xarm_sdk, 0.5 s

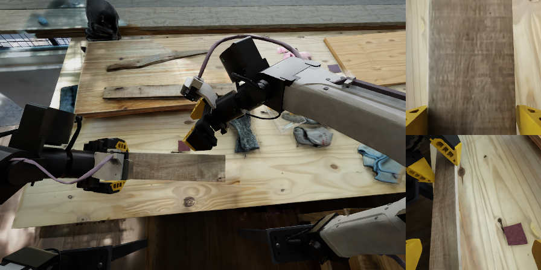R 283 -19 175, -7 78 -62, 89 -23 -39, 93. L 220 163 107, 17 -53 -83, -96 10 -27, 70. Camera 65 -11 577, 43 -7 -90, -9 -100 4
right.set_servo_cartesian([282.6, -18.8, 175.1, -148.2, -42.8, 52.9])
right.set_gripper_position(844)
left.set_servo_cartesian([220.0, 162.6, 107.1, -162.2, -29.5, -105.1])
left.set_gripper_position(632)

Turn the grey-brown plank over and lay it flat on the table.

right.set_servo_cartesian([261.5, -4.3, 287.3, -114.4, -25.9, 26.8])
right.set_gripper_position(847)
left.set_servo_cartesian([226.9, 135.5, 178.2, -127.7, -24.0, -130.0])
left.set_gripper_position(470)
